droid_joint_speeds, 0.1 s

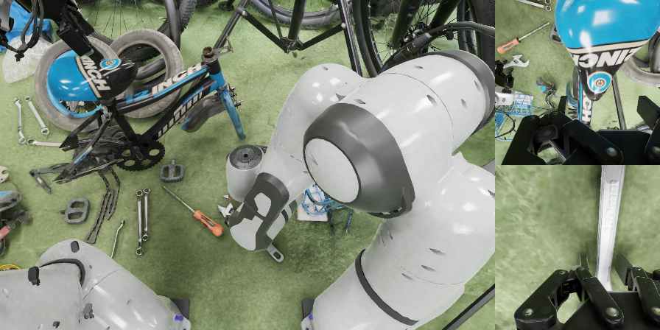R joints 24 9 12 -162 -15 171 7, 276 -1 11, 1 0 -100, -68 73 0, 43. L joints -34 -22 45 -113 -3 105 76, 499 325 451, 18 -29 -94, 91 41 5, 89. Camera -108 -3 908, 54 0 -84, -1 -100 0

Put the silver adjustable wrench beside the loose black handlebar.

[-0.05, -0.03, 0.09, 0.01, 0.10, -0.05, -0.05, 0.97, 0.00, 0.00, 0.00, 0.00, 0.00, 0.00, 0.00, 0.00]
